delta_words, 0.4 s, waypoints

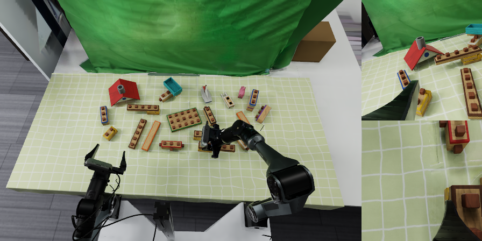R 105 886 333, -50 87 6, 10 0 99, 31. L -277 806 279, 13 19 97, 95 26 -17, 100. Camera 977, 0 89 46, 100 0 0

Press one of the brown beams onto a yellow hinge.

R left 17 down 15 near 31 cw 1 close 31 L right 0
